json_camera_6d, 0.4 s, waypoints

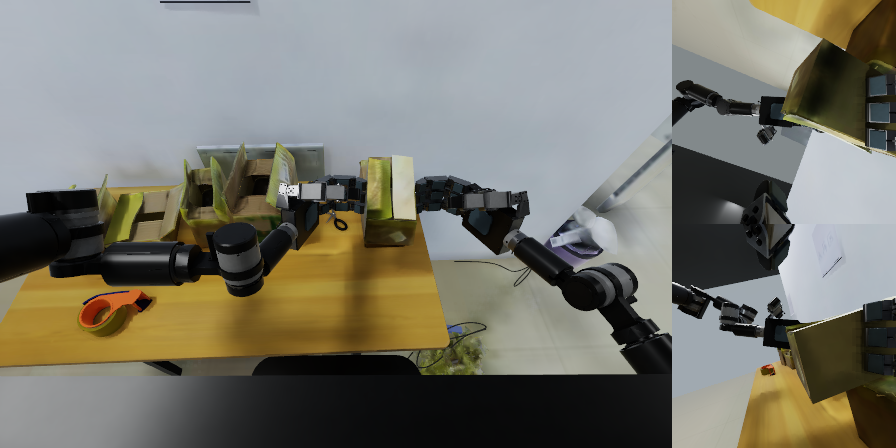R 225 -44 696, -93 12 -34, 33 -5 -94, 114, tips -110 -42 144, -160 -170 123, -133 -189 116, -107 -209 113. L 47 -55 700, 94 9 -32, 31 13 94, 114, tips -110 43 144, -159 170 119, -132 189 114, -107 211 111. Base. Head 0 54. Camera 855, 0 -58 -81
{"right": {"position": [0.225, -0.044, 0.696], "rotation": [0.131, 0.991, -0.004, 0.334, -0.048, -0.941], "gripper": 0.114, "thumb": [-0.110, -0.042, 0.144], "index": [-0.160, -0.170, 0.123], "middle": [-0.133, -0.189, 0.116], "ring": [-0.107, -0.209, 0.113]}, "left": {"position": [0.047, -0.055, 0.700], "rotation": [-0.126, 0.987, -0.096, 0.310, 0.131, 0.942], "gripper": 0.114, "thumb": [-0.110, 0.043, 0.144], "index": [-0.159, 0.170, 0.119], "middle": [-0.132, 0.189, 0.114], "ring": [-0.107, 0.211, 0.111]}, "base": [0.000, 0.000, 0.000], "head": [-0.001, 0.949]}

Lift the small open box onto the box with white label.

{"right": {"position": [0.229, -0.059, 0.708], "rotation": [0.141, 0.990, -0.004, 0.343, -0.053, -0.938], "gripper": 0.114, "thumb": [-0.110, -0.042, 0.144], "index": [-0.160, -0.170, 0.123], "middle": [-0.133, -0.188, 0.117], "ring": [-0.107, -0.209, 0.113]}, "left": {"position": [0.051, -0.069, 0.710], "rotation": [-0.114, 0.989, -0.098, 0.305, 0.129, 0.944], "gripper": 0.114, "thumb": [-0.109, 0.043, 0.144], "index": [-0.159, 0.170, 0.119], "middle": [-0.132, 0.189, 0.115], "ring": [-0.107, 0.211, 0.111]}, "base": [0.000, 0.000, -0.001], "head": [0.000, 0.946]}
